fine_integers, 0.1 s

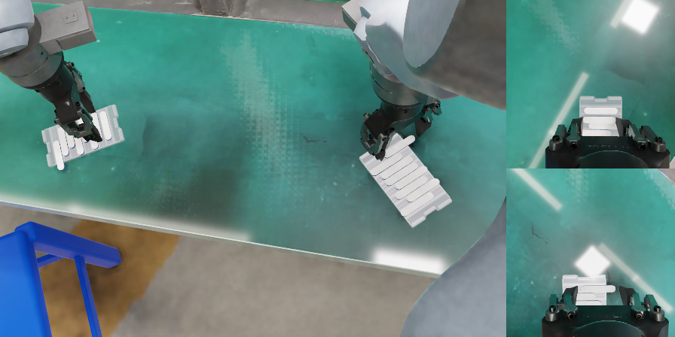R 511 -227 14, -1 0 -100, 57 -82 -1, 59. L 545 216 18, 0 0 -100, -93 -36 0, 48. Camera 153 -201 861, 35 19 -92, 7 -98 -17
51132,-22666,1419,-29928,-9361,130,5945,54453,21608,1810,-25862,17771,-27,4767

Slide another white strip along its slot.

51153,-22651,1412,-29932,-9391,107,6072,54454,21603,1805,-25861,17772,-26,4448
